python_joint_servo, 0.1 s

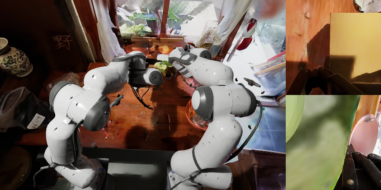R joints -16 24 20 -115 38 181 41, 751 -287 220, 68 11 -72, 71 11 69, 2. L joints -31 18 0 -118 66 150 -7, 609 -22 178, 62 16 -77, 76 12 64, 84. Camera -92 -33 1156, 48 2 -88, 4 -100 0
right.servo_j([-0.276, 0.414, 0.345, -2.014, 0.662, 3.167, 0.712])
right.gripper.move(0.002)
left.servo_j([-0.535, 0.322, 0.002, -2.054, 1.144, 2.627, -0.120])
left.gripper.move(0.084)

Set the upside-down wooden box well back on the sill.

right.gripper.move(0.000)
left.servo_j([-0.635, 0.312, 0.083, -2.065, 1.582, 2.569, -0.555])
left.gripper.move(0.043)
